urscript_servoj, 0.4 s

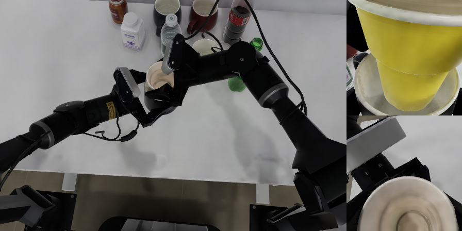R joints 30 96 -83 53 58 -72, 287 35 224, 1 83 -56, 99 -9 -11, 67. L joints -30 81 -38 58 -30 -44, 291 25 155, 48 -80 -35, -86 -52 0, 89. Camera -19 -18 872, 33 1 -94, 6 -100 2
servoj([0.5246, 1.6770, -1.4432, 0.9251, 1.0173, -1.2621]) # right
rq_move(84) # right
servoj([-0.5245, 1.4189, -0.6679, 1.0180, -0.5216, -0.7674]) # left
rq_move(28) # left

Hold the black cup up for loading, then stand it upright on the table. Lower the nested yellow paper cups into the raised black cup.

servoj([0.5274, 1.6878, -1.4143, 0.9476, 0.9776, -1.2974]) # right
rq_move(111) # right
servoj([-0.5267, 1.4111, -0.6682, 1.0060, -0.5206, -0.7616]) # left
rq_move(56) # left
